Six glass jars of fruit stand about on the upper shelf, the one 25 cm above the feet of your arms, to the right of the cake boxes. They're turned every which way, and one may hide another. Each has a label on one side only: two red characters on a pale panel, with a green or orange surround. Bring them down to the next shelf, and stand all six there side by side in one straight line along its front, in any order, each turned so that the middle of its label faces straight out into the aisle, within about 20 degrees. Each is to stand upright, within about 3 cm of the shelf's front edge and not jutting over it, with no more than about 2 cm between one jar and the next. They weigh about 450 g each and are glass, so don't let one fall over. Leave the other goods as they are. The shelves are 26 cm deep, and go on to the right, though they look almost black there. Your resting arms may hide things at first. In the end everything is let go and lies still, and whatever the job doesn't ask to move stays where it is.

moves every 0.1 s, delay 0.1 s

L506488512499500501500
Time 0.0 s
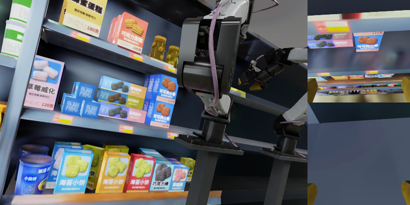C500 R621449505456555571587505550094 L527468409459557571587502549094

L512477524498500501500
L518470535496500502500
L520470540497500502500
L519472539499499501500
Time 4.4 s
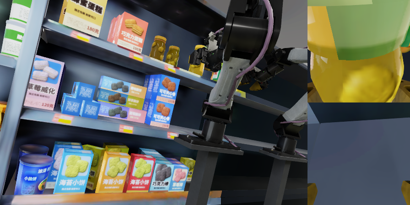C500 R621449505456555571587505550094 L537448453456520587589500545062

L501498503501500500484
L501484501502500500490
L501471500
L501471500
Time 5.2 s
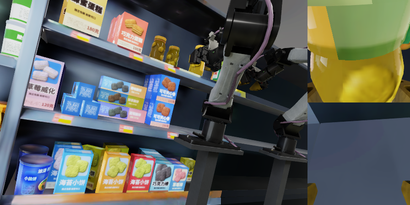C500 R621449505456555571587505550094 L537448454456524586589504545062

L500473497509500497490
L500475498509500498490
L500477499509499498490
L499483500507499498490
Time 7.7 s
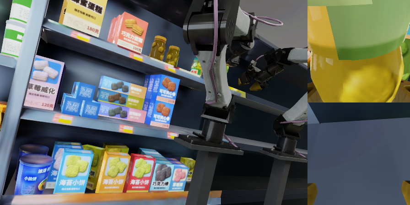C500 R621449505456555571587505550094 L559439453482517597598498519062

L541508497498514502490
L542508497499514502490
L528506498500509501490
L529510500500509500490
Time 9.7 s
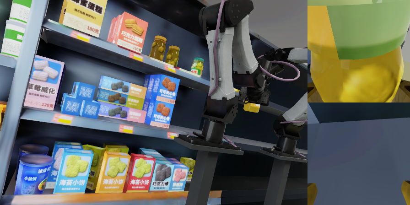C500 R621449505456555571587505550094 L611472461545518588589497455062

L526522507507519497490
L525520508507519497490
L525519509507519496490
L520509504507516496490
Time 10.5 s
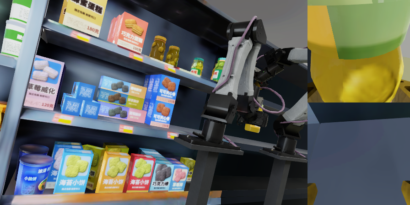C500 R621449505456555571587505550094 L623494471563520575577497436062

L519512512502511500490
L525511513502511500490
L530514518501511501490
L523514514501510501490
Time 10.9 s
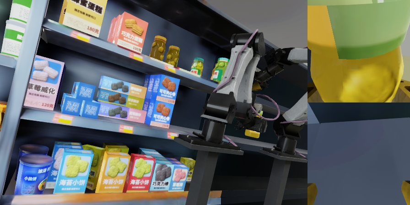C500 R621449505456555571587505550094 L630500479568520570572497431062

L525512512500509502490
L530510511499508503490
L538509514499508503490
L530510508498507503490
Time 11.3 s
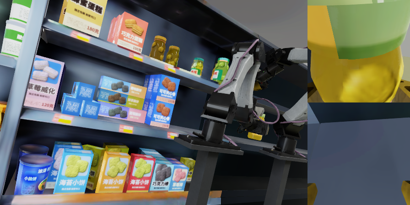C500 R621449505456555571587505550094 L637501486571519568570497428062

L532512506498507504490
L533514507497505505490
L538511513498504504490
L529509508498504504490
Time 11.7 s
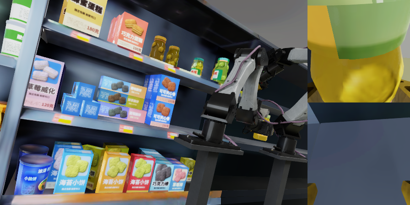C500 R621449505456555571587505550094 L649501492573519565567497426062

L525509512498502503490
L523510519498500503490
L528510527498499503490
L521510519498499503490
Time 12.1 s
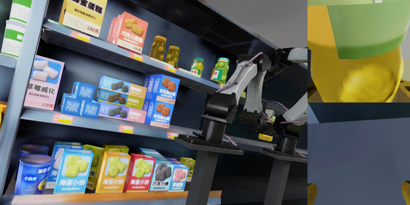C500 R621449505456555571587505550094 L657500498573518566567497426062

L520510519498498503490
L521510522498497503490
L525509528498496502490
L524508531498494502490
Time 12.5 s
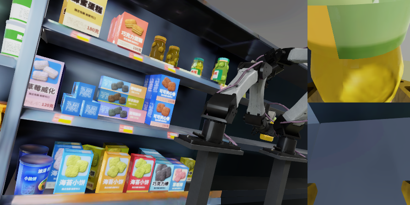C500 R621449505456555571587505550094 L664501507571517569570498429062

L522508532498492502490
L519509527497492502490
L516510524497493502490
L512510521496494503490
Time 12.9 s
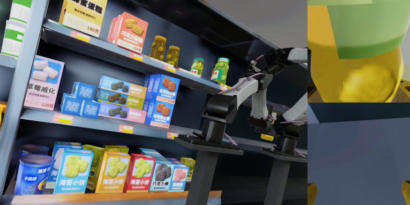C500 R621449505456555571587505550094 L671500518565515575576498435062

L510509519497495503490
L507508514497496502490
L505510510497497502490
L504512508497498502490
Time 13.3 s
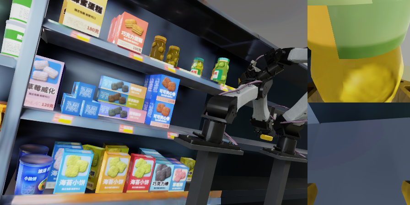C500 R621449505456555571587505550094 L674501525559517579580498440062

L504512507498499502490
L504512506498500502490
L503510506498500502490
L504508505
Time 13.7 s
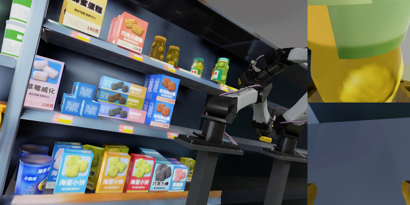C500 R621449505456555571587505550094 L675504527557518580581498442062

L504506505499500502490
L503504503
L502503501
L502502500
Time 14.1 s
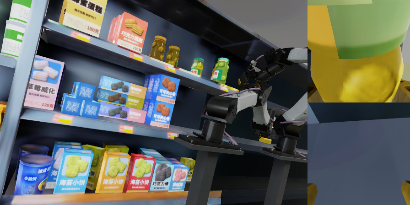C500 R621449505456555571587505550094 L676506529556520580582499443062

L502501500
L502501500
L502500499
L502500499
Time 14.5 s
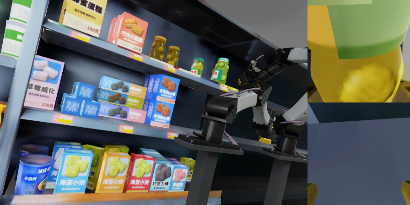C500 R621449505456555571587505550094 L676506529556520580582499443062

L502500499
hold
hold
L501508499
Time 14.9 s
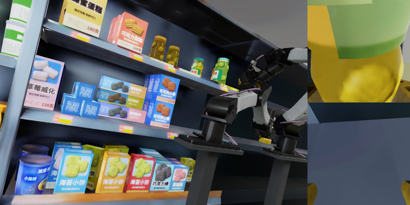C500 R621449505456555571587505550094 L676506529556521580582499443062

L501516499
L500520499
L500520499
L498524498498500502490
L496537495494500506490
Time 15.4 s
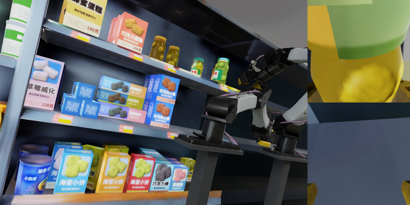C500 R621449505456555571587505550094 L676511529556521580582499443062

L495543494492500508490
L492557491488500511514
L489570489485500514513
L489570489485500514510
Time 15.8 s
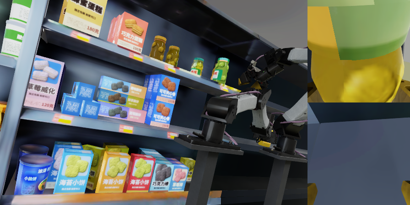C500 R621449505456555571587505550094 L676511529556520580582499443068

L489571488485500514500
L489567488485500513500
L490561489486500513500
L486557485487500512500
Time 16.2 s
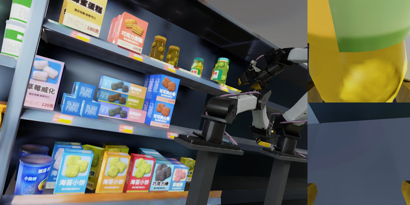C500 R621449505456555571587505550094 L676512529556521580582499443073

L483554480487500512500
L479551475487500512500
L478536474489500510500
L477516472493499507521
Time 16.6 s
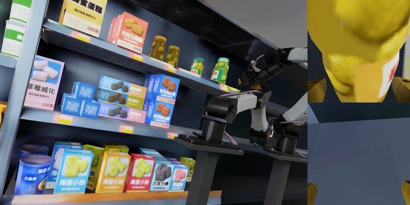C500 R621449505456555571587505550094 L673520526555527579582500443073

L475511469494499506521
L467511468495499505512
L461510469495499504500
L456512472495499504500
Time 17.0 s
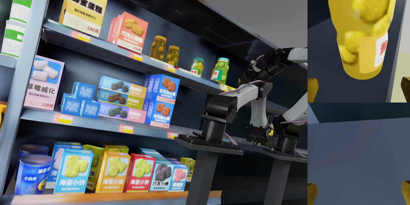C500 R621449505456555571587505550094 L665517517555527579582500443093

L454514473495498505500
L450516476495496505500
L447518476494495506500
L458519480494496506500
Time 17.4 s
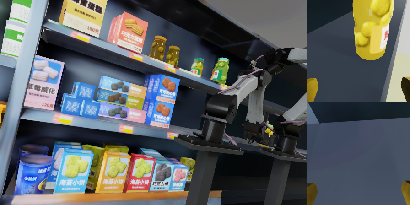C500 R621449505456555571587505550094 L653515510554525581583500445093

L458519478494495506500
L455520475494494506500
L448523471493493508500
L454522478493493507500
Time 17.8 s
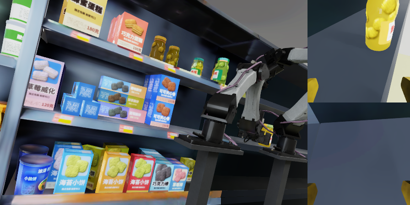C500 R621449505456555571587505550094 L645514506552524582585500447093

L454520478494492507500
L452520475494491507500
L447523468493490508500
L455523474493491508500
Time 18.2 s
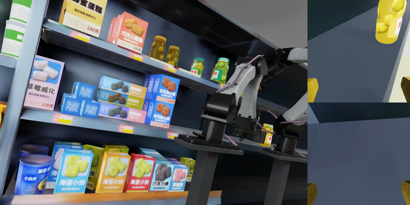C500 R621449505456555571587505550094 L635512500547523585587500451093

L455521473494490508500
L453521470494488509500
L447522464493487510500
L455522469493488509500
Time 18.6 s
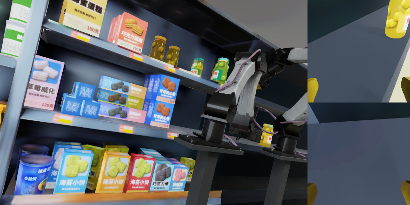C500 R621449505456555571587505550094 L624511494540522589591502459093

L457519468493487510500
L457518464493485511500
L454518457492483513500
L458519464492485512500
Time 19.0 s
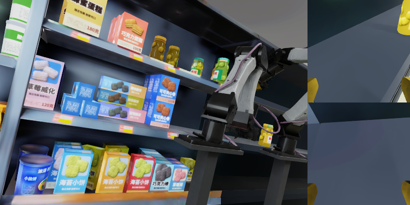C500 R621449505456555571587505550094 L614508485528521594595505470093

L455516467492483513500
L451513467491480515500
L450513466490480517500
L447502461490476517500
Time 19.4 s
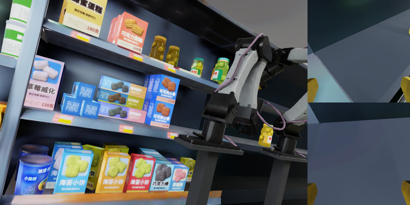C500 R621449505456555571587505550094 L607501478514518597599507484093

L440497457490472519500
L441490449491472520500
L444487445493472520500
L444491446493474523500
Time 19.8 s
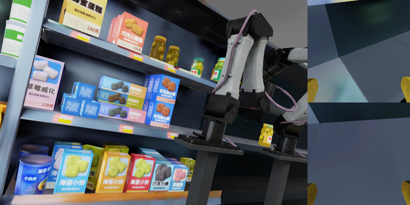C500 R621449505456555571587505550094 L601484469497514599600503502093

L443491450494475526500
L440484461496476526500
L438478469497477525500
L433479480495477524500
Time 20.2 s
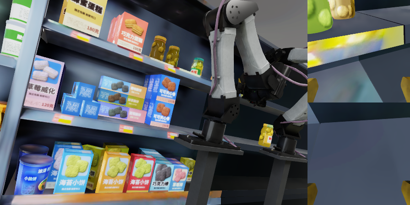C500 R621449505456555571587505550094 L589466456477511597597502523093

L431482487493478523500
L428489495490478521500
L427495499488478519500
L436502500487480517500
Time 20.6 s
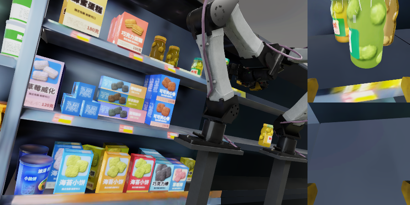C500 R621449505456555571587505550094 L573452455459509591591499541093

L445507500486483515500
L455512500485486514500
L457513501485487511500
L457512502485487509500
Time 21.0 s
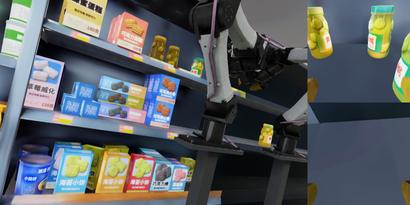C500 R621449505456555571587505550094 L556445457441509580580498560093

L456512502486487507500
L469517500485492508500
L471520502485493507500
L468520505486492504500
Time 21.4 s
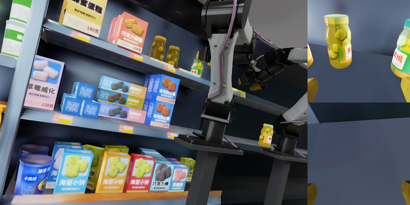C500 R621449505456555571587505550094 L542440458430511570570494571093

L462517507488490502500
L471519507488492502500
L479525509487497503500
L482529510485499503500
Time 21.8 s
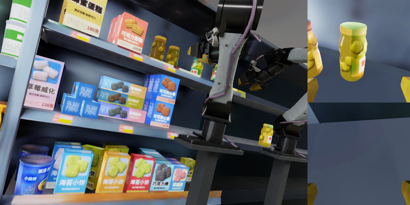C500 R621449505456555571587505550094 L532437460423512562562489578093

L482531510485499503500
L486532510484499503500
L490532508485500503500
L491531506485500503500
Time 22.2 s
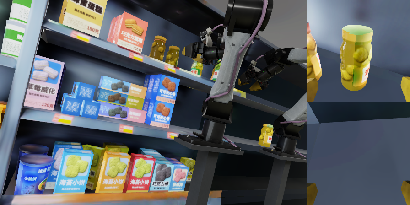C500 R621449505456555571587505550094 L526438464421512560559488580093

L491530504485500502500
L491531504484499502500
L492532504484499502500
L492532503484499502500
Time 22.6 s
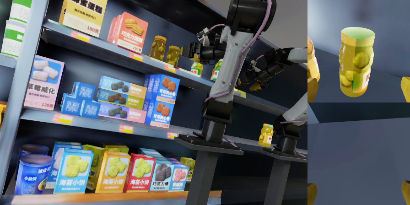C500 R621449505456555571587505550094 L523437465421512559558487580093

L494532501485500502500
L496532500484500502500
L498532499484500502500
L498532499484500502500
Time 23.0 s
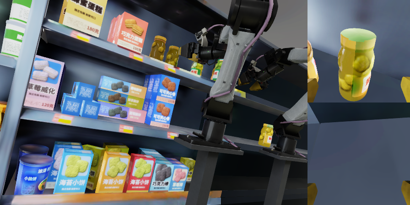C500 R621449505456555571587505550094 L522437466421512559558487580093

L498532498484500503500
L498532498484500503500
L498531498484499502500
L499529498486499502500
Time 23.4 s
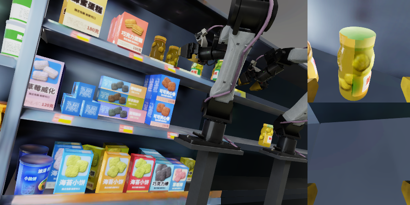C500 R621449505456555571587505550094 L522439466421513559558489581093

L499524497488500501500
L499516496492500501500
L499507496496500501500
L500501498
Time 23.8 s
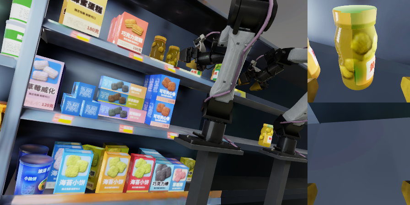C500 R621449505456555571587505550094 L522445466420518557558499581093

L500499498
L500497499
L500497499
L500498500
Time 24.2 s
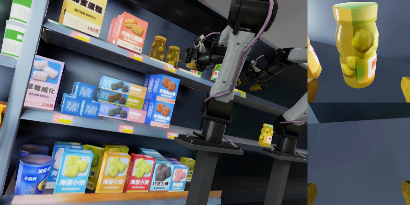C500 R621449505456555571587505550094 L522446466420519557558500581093

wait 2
L490494510503499499500
L480490519505498499500
L480489521505498499500
L483487523505501500500
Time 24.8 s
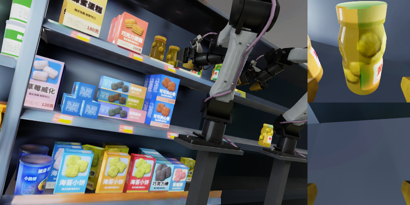C500 R621449505456555571587505550094 L516447468418519554555501584093

L485485521506503500500
L483486520506502500500
L489488517505502500500
L492488516504502500500
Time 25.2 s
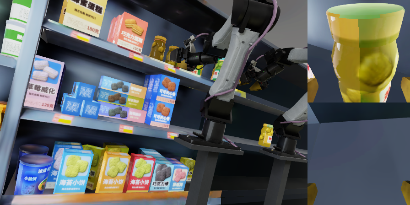C500 R621449505456555571587505550094 L511446471418519553554500584093

L493488513504502501500
L492488512504501501500
L495489509504501500460
L498490508504501500460
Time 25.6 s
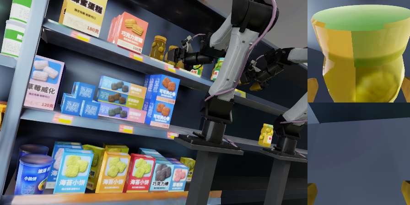C500 R621449505456555571587505550094 L508447474418519554555500584075

L500489506504501500470
L500488505504501500484
L499488505504500500484
L500488505504500500484
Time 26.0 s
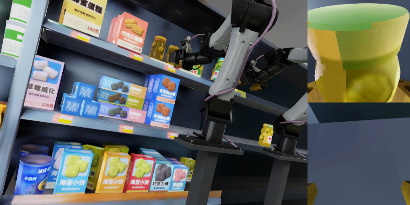C500 R621449505456555571587505550094 L508447474418519554555500583062

L500482503502500500490
L500477501501500500490
L500477499
L500478498505499500490
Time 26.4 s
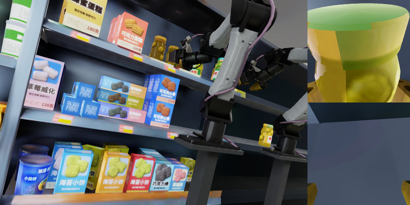C500 R621449505456555571587505550094 L509446475419522554556503583062

L499480498506499501490
L499480498507499501490
L499478499509498501490
L499478499509498501490
